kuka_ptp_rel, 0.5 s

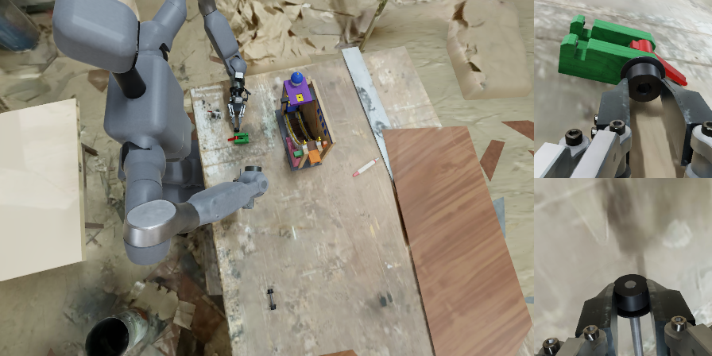R joints -91 -41 38 117 -118 20 52, 287 -242 47, -21 25 -94, -97 6 24, 21. L joints -39 -32 122 -109 -76 -33 38, 279 51 25, -7 -96 -26, -97 0 25, 21. Camera 379 -507 1088, 3 26 -96, 100 -8 1

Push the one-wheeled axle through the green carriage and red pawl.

R: PTP_REL {A1 -5.85, A2 -5.90, A3 7.75, A4 1.61, A5 7.43, A6 2.72, A7 -5.28}
R: GRIP(0.0)
L: PTP_REL {A1 3.63, A2 2.38, A3 -4.59, A4 0.22, A5 1.62, A6 1.99, A7 0.67}
L: GRIP(0.0)
